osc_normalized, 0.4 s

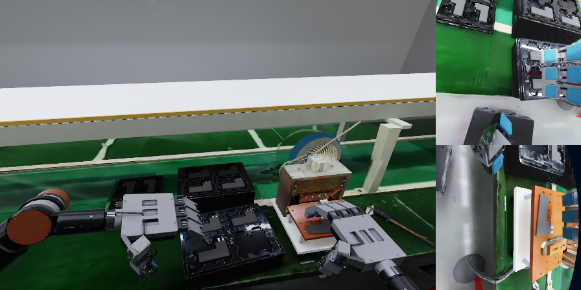R 487 -308 139, 13 2 -99, -90 42 -11, 127, tips -103 -39 148, -154 -188 135, -125 -205 133, -97 -224 130. L 438 136 193, 14 21 -97, 75 -66 -4, 77, tips -103 55 141, -120 147 144, -92 163 142, -60 173 139. Base. Camera 119 0 700, 87 0 -50, 1 -100 0

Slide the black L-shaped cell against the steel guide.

[-0.175, 0.083, -0.137, 0.120, -0.097, -0.075, -0.83, 0.000, 0.000, 0.000, 0.000, 0.000, 0.000, -0.004, -0.006, -0.003, 0.000, 0.000, 0.000, 0.000, 0.000, 0.000, 0.000, 0.000, 0.000, -0.06, 0.000, 0.000, 0.000, 0.000, 0.000, 0.000, 0.000, 0.000, 0.000, 0.000, 0.000, 0.000, 0.000, 0.000, 0.000]
